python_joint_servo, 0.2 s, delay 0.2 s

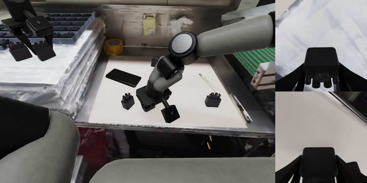R joints 44 159 90 -127 -1 -37 -47, 388 11 29, 20 10 -97, -50 87 -1, 48. L joints 3 134 24 -102 37 -44 -81, 472 361 216, 2 1 -100, -76 65 0, 48. Torso joints 492. Base. Camera 62 59 428, 70 -1 -71, -1 -100 0
right.servo_j([0.759, 2.783, 1.576, -2.217, -0.016, -0.637, -0.827])
right.gripper.move(0.048)
left.servo_j([0.047, 2.343, 0.427, -1.780, 0.641, -0.763, -1.406])
left.gripper.move(0.048)
torso.move(0.492)
base.move(0.000, 0.000, 0.000)

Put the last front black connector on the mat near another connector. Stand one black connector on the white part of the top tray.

right.servo_j([0.751, 2.794, 1.552, -2.216, -0.021, -0.620, -0.802])
right.gripper.move(0.062)
left.servo_j([0.054, 2.371, 0.411, -1.789, 0.635, -0.776, -1.372])
left.gripper.move(0.062)
